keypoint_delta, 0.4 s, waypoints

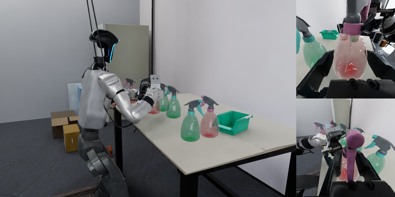R 27 236 1243, -10 11 99, 100 0 10, 30. L 24 291 1254, 66 8 -75, -75 -3 -67, 73. Camera 409, 0 22 98, 100 0 0

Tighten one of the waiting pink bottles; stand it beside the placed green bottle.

R474498501579498506520498492 L482499481572503556496500518
